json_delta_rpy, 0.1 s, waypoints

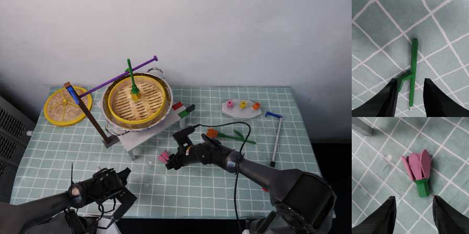R 235 -8 94, 17 43 -89, 57 -77 -27, 36. L 140 207 64, 16 19 -97, -77 64 0, 26. Camera -17 -15 849, 50 1 -87, 1 -100 0

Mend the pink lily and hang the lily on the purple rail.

{"right": {"position": {"x": -2.3, "y": -4.8, "z": -20.1}, "rotation": {"roll": -5.3, "pitch": -2.6, "yaw": 9.2}, "grip": 0.37}, "left": {"position": {"x": 0.8, "y": -0.1, "z": 0.7}, "rotation": {"roll": -0.3, "pitch": -0.2, "yaw": -0.2}, "grip": 0.27}}
